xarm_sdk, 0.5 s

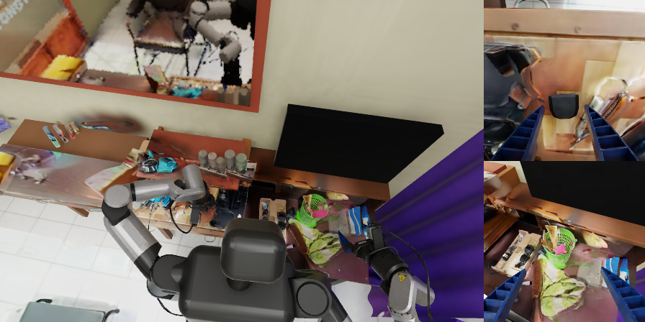R 240 -422 343, 76 29 -59, 35 -94 -1, 102. L 338 196 194, 4 0 -100, -1 100 0, 54. Camera -85 1 1368, 50 3 -86, 9 -100 2
right.set_servo_cartesian([240.3, -421.8, 342.8, -178.6, -54.1, 19.2])
right.set_gripper_position(850)
left.set_servo_cartesian([337.6, 196.3, 193.8, 179.9, 2.1, -179.5])
left.set_gripper_position(448)

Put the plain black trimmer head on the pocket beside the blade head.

left.set_servo_cartesian([337.8, 196.0, 176.7, 180.3, 2.0, -179.2])
left.set_gripper_position(0)
